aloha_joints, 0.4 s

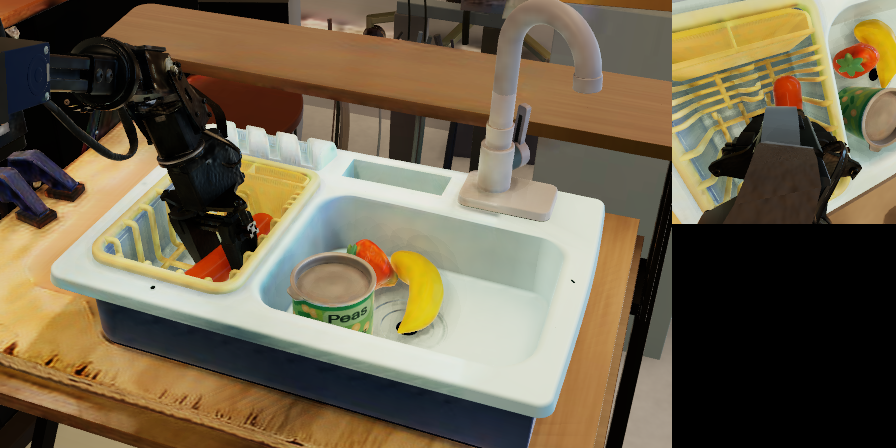R joints 10 14 9 -20 66 33, 348 4 60, 4 -31 -95, -28 -92 29, 37. Camera -172 -312 513, 76 31 -58, 38 -92 0
[0.167, 0.241, 0.158, -0.355, 1.150, 0.580, 0.73]

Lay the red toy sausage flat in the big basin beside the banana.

[0.156, 0.249, 0.155, -0.356, 1.137, 0.588, 0.72]
